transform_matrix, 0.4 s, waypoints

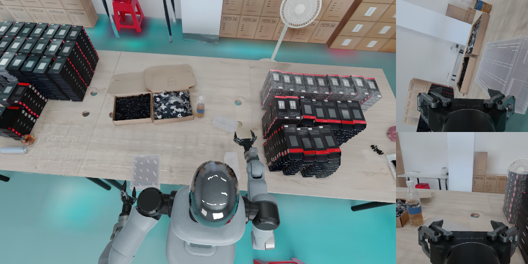R 545 -216 195, 96 16 -25, 16 -99 1, 102. L 149 446 168, 98 14 -15, -11 -26 -96, 102. Camera -124 40 1395, 47 3 -88, 8 -100 1
right matrix: 0.245 0.163 0.956 0.545 0.050 -0.987 0.155 -0.216 0.968 0.009 -0.250 0.195; gripper: 0.102
left matrix: 0.172 -0.111 0.979 0.149 -0.955 -0.264 0.138 0.446 0.243 -0.958 -0.151 0.168; gripper: 0.102

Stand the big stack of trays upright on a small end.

left matrix: -0.002 0.006 1.000 0.098 -1.000 -0.003 -0.002 0.407 0.003 -1.000 0.006 0.040
